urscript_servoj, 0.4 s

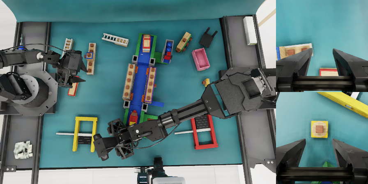R joints 19 42 -16 2 34 -3, -213 110 26, -18 45 -88, 93 38 0, 49. L joints 33 -25 67 -41 31 75, 67 239 73, -7 -49 -87, -99 17 -1, 38. Camera -164 7 800, 21 0 -98, -2 -100 0
servoj([0.3365, 0.7402, -0.2732, 0.0279, 0.6009, -0.0497]) # right
rq_move(58) # right
servoj([0.5793, -0.4334, 1.1714, -0.7082, 0.5398, 1.3167]) # left
rq_move(105) # left

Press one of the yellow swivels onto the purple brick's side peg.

servoj([0.3360, 0.7905, -0.3287, 0.0284, 0.5921, -0.0498]) # right
rq_move(59) # right
rq_move(107) # left
